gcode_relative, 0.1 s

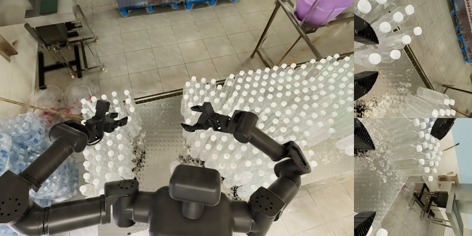R 470 42 281, 37 79 -50, 91 -42 0, 105. L 424 386 299, 67 -22 -71, -31 -95 1, 50. Camera -15 53 1196, 46 3 -89, 9 -100 1

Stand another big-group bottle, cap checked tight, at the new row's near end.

T2 G91 G1 X-0.2 Y-0.2 Z-0.4 A0.0 B0.0 C0.0 S49.7
